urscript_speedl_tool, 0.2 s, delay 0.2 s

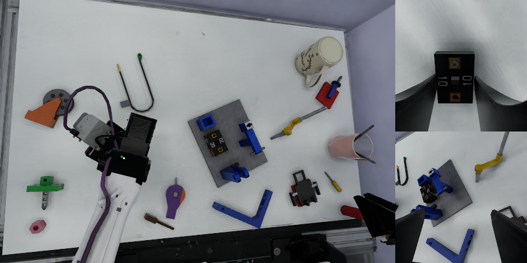R 497 433 -90, -20 38 90, 87 50 -2, 82. L -69 677 31, -42 86 29, 55 -1 84, 46. Camera 700, 23 97 12, 97 -23 0

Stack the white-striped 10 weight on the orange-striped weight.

speedl(in_tool([0.000, 0.000, 0.000, 0.00, 0.00, 0.00]), a=5) # right
rq_move(0) # right
speedl(in_tool([0.008, 0.077, -0.093, -0.04, 0.00, 0.17]), a=5) # left
rq_move(252) # left
